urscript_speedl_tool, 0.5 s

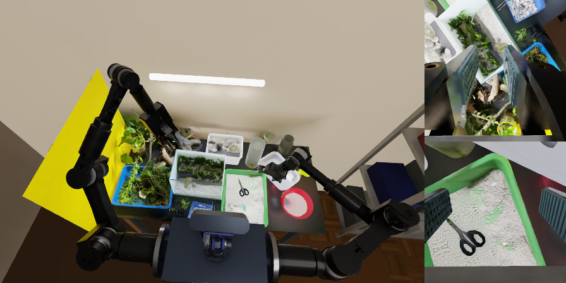R 329 1173 576, -7 95 31, 88 20 -44, 81. L -161 796 544, 26 97 -2, -65 16 -75, 25. Camera 1315, 1 82 57, 100 -1 0

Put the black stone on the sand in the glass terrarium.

speedl(in_tool([0.042, 0.024, -0.022, -0.07, -0.05, 0.27]), a=5) # right
rq_move(11) # right
speedl(in_tool([0.000, 0.000, 0.000, 0.00, 0.00, 0.00]), a=5) # left
rq_move(177) # left
